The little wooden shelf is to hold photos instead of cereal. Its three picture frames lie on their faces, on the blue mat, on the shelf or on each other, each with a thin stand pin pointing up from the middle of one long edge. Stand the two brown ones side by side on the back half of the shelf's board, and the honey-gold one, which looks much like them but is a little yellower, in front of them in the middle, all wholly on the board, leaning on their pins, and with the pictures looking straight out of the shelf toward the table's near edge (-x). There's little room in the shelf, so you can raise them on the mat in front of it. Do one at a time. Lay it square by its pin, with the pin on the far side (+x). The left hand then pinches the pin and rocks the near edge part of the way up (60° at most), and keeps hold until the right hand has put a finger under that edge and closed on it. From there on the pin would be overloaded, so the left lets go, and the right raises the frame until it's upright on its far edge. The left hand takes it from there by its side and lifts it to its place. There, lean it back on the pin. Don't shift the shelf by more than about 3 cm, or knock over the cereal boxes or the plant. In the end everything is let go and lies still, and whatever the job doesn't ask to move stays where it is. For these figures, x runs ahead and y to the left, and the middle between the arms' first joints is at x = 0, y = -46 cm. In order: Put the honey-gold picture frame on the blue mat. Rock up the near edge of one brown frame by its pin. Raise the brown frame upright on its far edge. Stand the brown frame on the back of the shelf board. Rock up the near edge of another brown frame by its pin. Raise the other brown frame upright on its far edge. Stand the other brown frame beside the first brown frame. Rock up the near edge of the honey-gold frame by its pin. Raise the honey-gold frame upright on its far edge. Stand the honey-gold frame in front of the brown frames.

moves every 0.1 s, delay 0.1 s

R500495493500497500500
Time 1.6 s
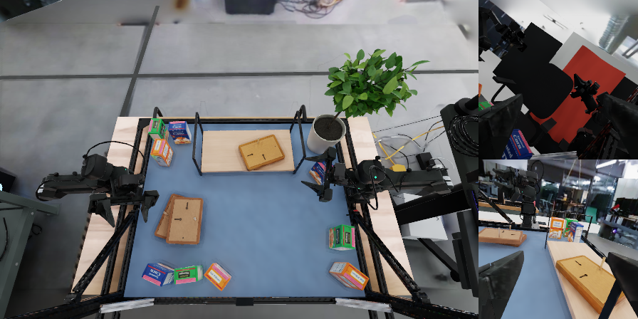C566 R553685322403502522522485596080 L420664274546479414425438475080

R501490485500493500500
R501481474500488500500
R501474466500485500500
R495474472502488495500
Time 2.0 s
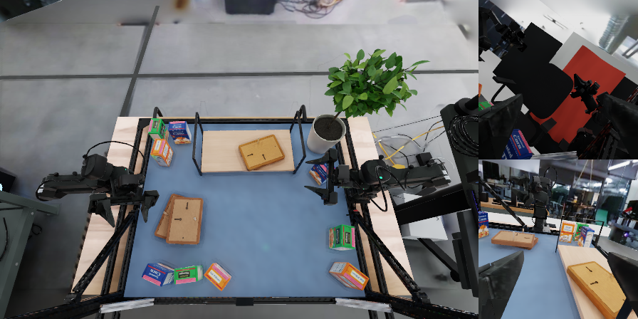C566 R553678312400502507507485599080 L420664274546479414425438475080

R490479483504493489500
R480487505507503478495
R473494521509510470495
R467504539509511464492
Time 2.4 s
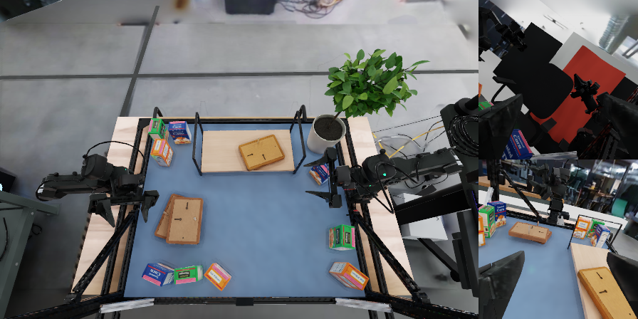C566 R547672313405528510503476597076 L420664274547479414425438475080

R465511548508507461494
R467519554504501463493
R470522554502498466495
R472523555499496469493
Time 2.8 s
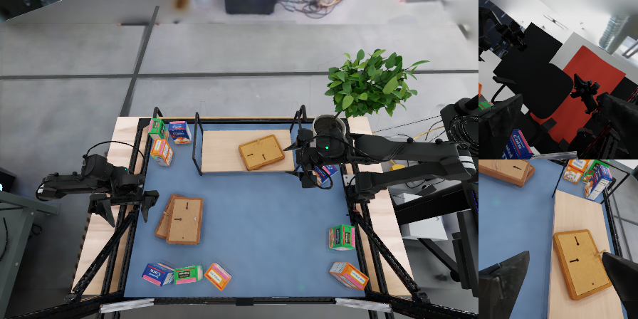C566 R534680333433572517492469595067 L420664274547479414425438475080

R474524555498495470495
R475524556497494471493
R474523555497494471495
R479525549496495473494
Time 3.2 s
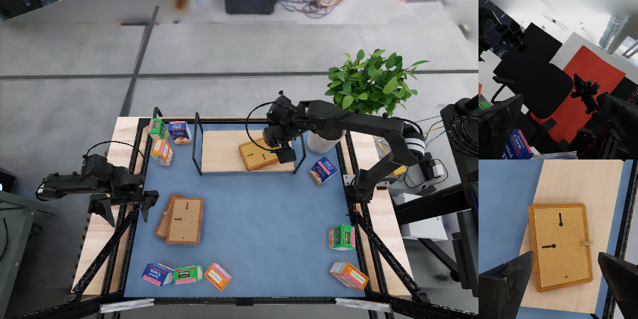C566 R524689355467594510473481594059 L420664274547479414425438475080

R482526542496496476500
R489531526495498481495
R494533513495499485500
R498526504496499490500
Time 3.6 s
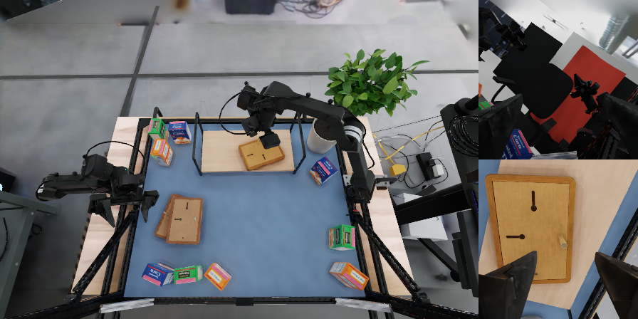C566 R519701366495600503466496594054 L420664274547479414425438475080

R500518501497499494500
R501508501
R500502500
hold
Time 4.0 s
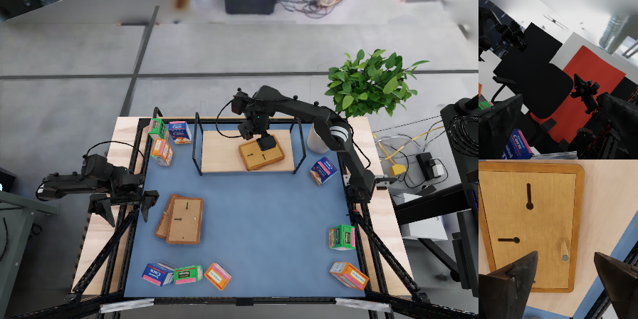C566 R520706366500600500465500594053 L420664274547479414425438475080

hold
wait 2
R500505500500500500480
R499510499500500499480
R499511499500500499474
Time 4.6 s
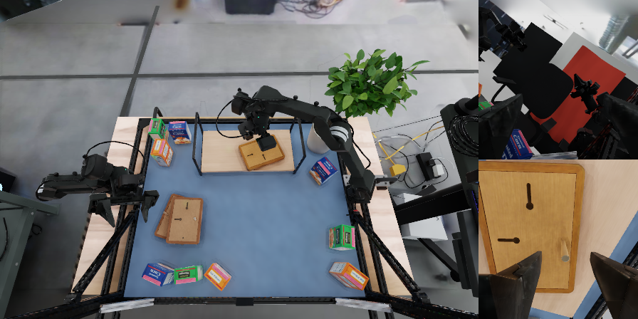C566 R520707366500600500465500594035 L420664274547479414425438475080

R500510499499500499484
R500506500499500500471
R501503500500500500479
R500500500500500500491
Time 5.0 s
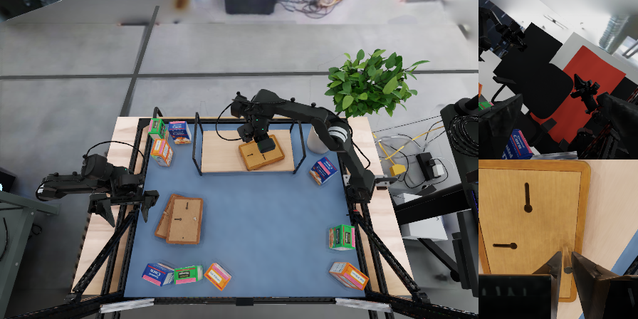C566 R519710366501600500465501594007 L420664274547479414425438475080

R500500500500500500494
R500500500500500500494
R500500500500500500494
R500490500501501502494
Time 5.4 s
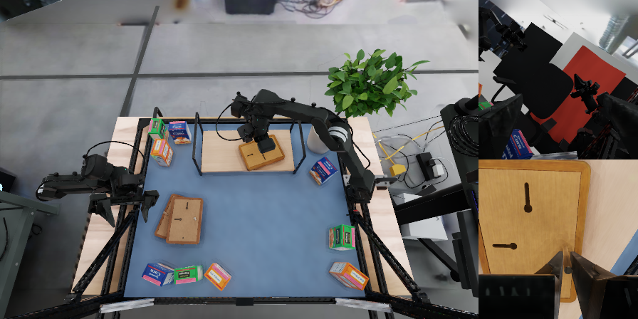C566 R519710366501600500465501594007 L420664274547479414425438475080

R500481498502501503494
R502479486502502504494
R504482475502503504494
R507495455500505502494
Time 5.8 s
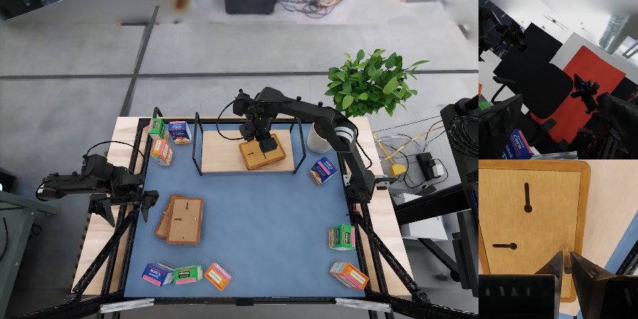C566 R520703361497600502467497594007 L420664274547479414425438475080

R510505442499508500494
R512512433498509499494
R512512431499509499494
R513511432499509498494
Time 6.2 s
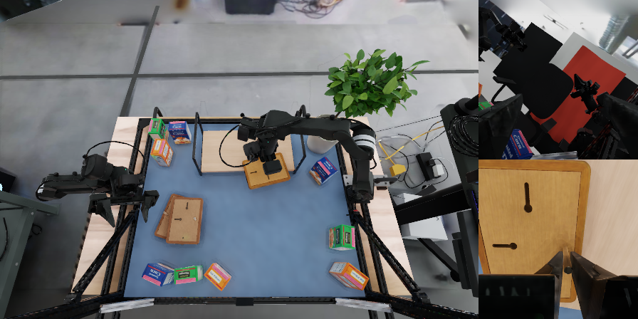C566 R525706336498600502478498597007 L420664274547479414425438475080

R513511431498509498494
R512510431498509499494
R512511432498509499494
R511511437498508499494
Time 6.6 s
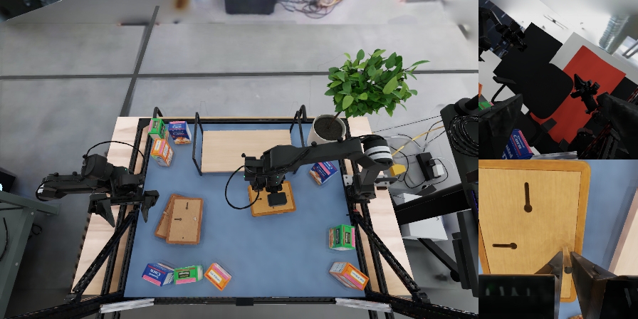C566 R530710308500600502490498599007 L420664274547479414425438475080

R510511443499507499494
R507517462499505499494
R504524476499504499494
R501523491
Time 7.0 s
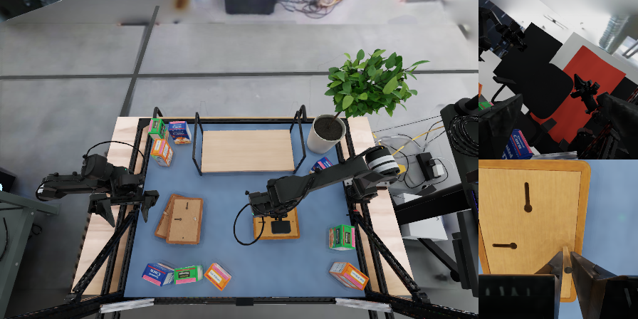C566 R534717292501600501498499600007 L420664274547479414425438475080

R500518496
R500509500
R500503501
hold
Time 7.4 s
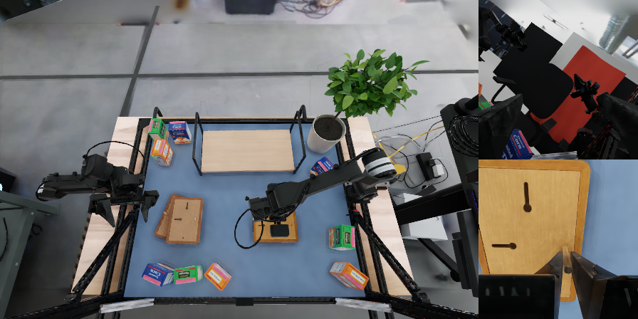C566 R534721291501600501499499600007 L420664274547479414425438475080

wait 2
R500500499501500500526 L509503501506496500500
R500500500501500500526 L519504503512492501500
R499490500500500501520 L534512505525487502491
R500480500 L544517508534484502491
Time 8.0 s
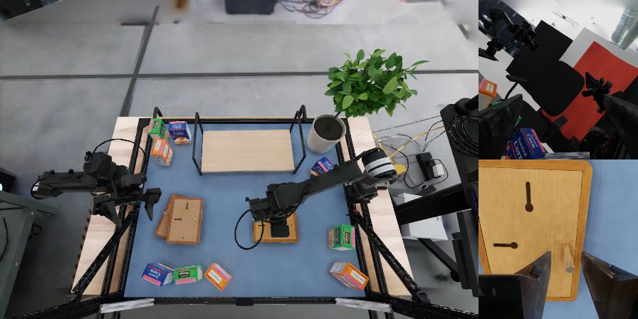C566 R534720291501600501499499600031 L427665275555493417430442458077

R496475491505498505500 L544523508542489502490
R492476482511496509500 L541527507545495503494
R484479464523492519510 L533530506546505505492
R479481452531489526510 L528532506545511507495
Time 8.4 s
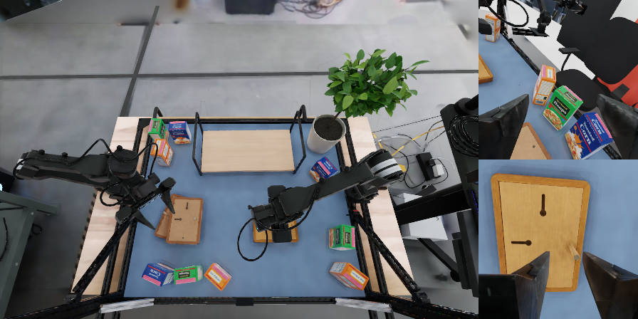C566 R530711284488598516493484598034 L444675279562544435437477425065

R477482443536487530513 L522532507542517509493
R475481444536488530508 L517532506541522509495
R479483451531490527509 L514530508538526510494
R482485459526491523505 L512528507535529511500
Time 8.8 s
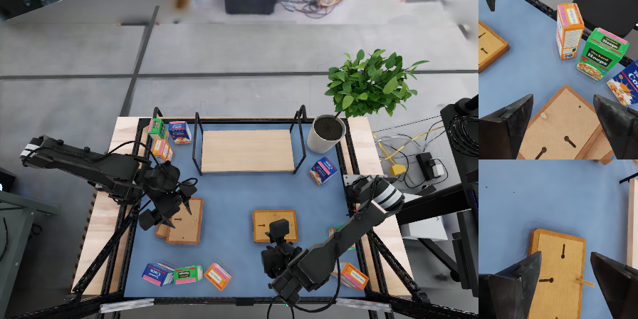C566 R520704263446567550493436577049 L452688282536584458418506443058

R488491472518494515505 L510525508532531513495
R493494481512496510500 L508524508530532514500
R496497492506498505500 L506524507526530513494
R499499497 L505525507523528512500
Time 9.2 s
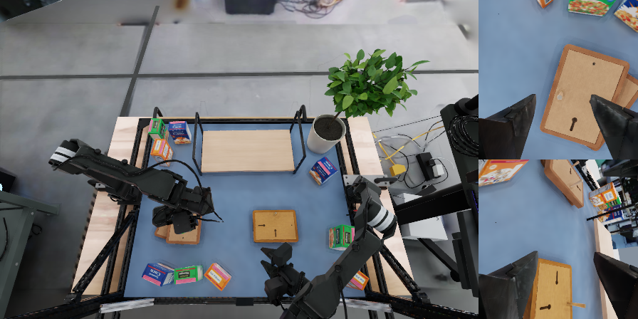C566 R516702254432547557499423563053 L456698285505599488401503486052

L503530504515518508495
L501535503508509504500
L499529501502503502500
L500519500
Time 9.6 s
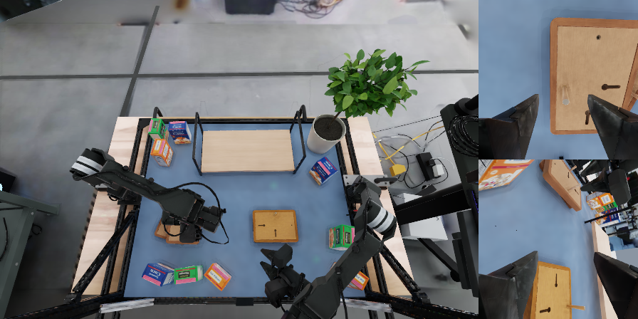C566 R516702254432547557499423563053 L457710286496600502400496503048

L500508499
L499503500
hold
hold
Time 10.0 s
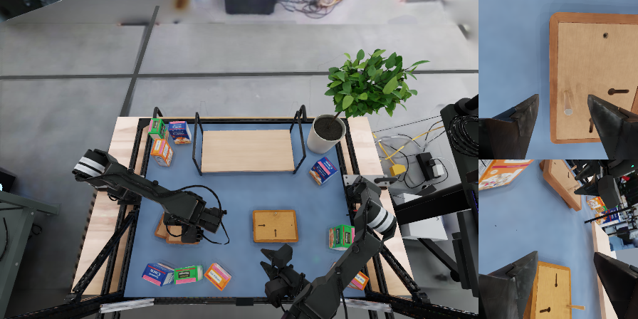C566 R516702254432547557499422563053 L457712286496600502400496504048

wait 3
L500501501500500500484
L498503503501500501484
L497503503501500501478
L497503504500500501486
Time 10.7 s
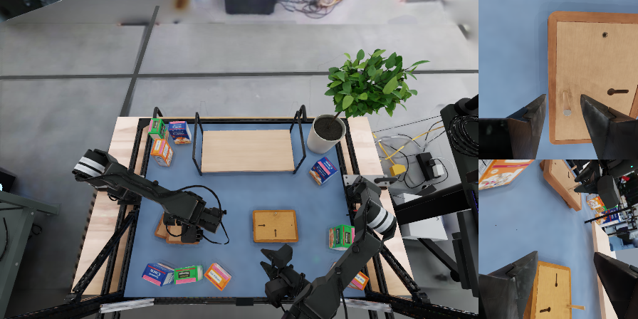C566 R516702254432547557499422563053 L457713286495600502400495504027

L498503502500501501472
L499501501500501500479
L500500500500500500491
L500501500500500500493
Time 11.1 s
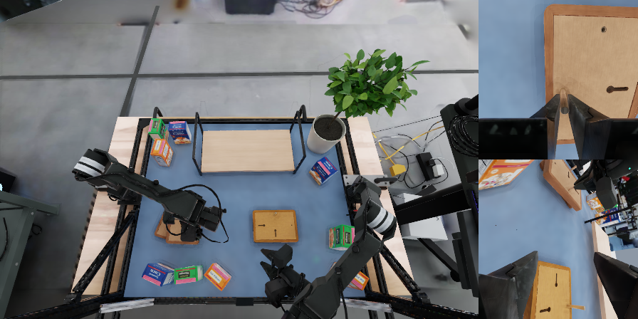C566 R516702254432547557499422563053 L456713287495600502400494504007

L500500500500500500493
L500500500500500500493
L500492500
L500484500
L505478499500492500493
L509477499500484500493
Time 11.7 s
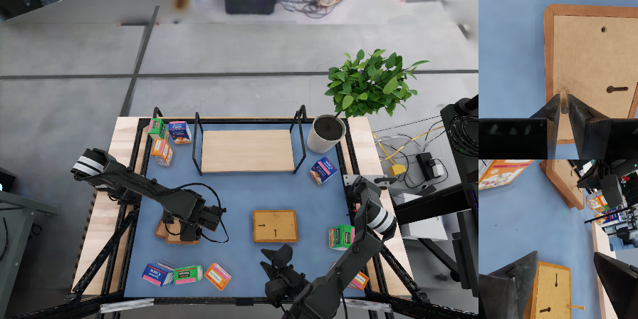C566 R516702254432547557499422563053 L457709287495600502400494502007

L517487497500471499493
L522499496499463500493
L526504495499457499493
L527504495499456499493
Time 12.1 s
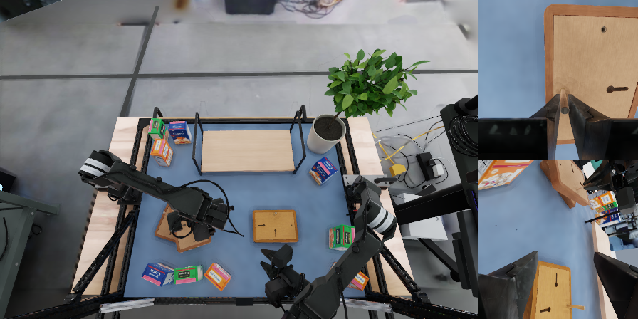C566 R516702254432547557499422563053 L464706286494600499410495456007

L527504494500455499493
L527504495500454500493
L527503495499456499493
L526504496499457499493
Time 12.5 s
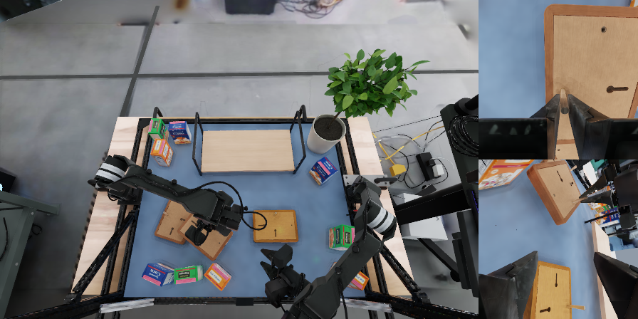C566 R516702254432547557499422563053 L474709283497600498454496411007

R494503504 L523505496499463499493
R490506507 L520505496499469499493
R484511513 L514514498500479500493
R482513516 L509521498500487500493
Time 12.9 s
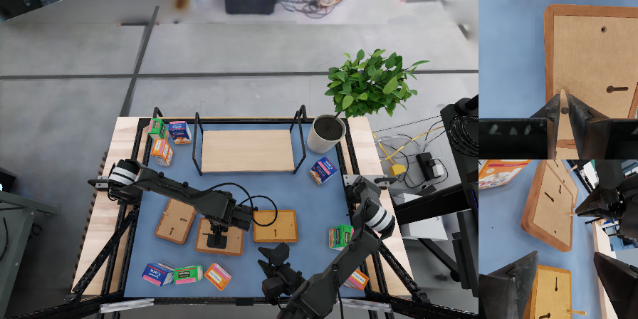C566 R513704257432547557499422563053 L481712281499600496496496400007

R485511513 L505520499500494500493
R490507508 L502516500
R496503503 L501507500
R499502501
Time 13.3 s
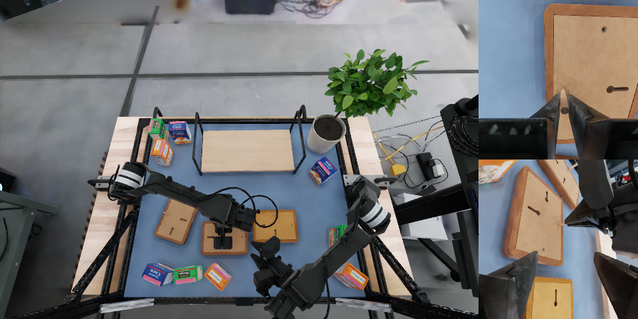C566 R508707261432547557499423563053 L482719281499600496501496400007

hold
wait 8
L500500502494500500493
L501499504489500500493
L500499507481500500493
